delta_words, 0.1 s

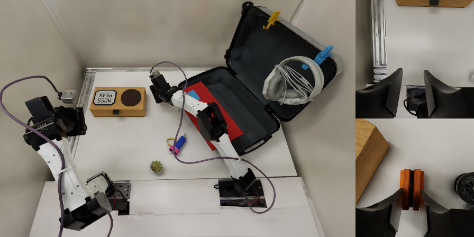R -94 894 684, -33 68 66, 87 -4 49, 26. L -372 672 364, -5 74 67, 100 1 6, 35. Camera 950, 1 86 52, 100 -2 0

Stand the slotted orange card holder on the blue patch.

R up 86 near 1 tipaway 6 ccw 3 tipleft 5 close 26 L right 0 tipaway 0 open 1
